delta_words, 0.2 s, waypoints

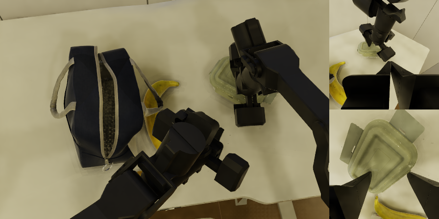R 174 858 442, -7 96 27, 6 27 -96, 67. L 102 722 281, 61 49 62, 76 -15 -63, 0. Camera 923, 0 91 42, 100 0 0

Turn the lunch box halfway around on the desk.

R right 13 down 6 near 5 ccw 22 tipright 6 close 1 L right 0
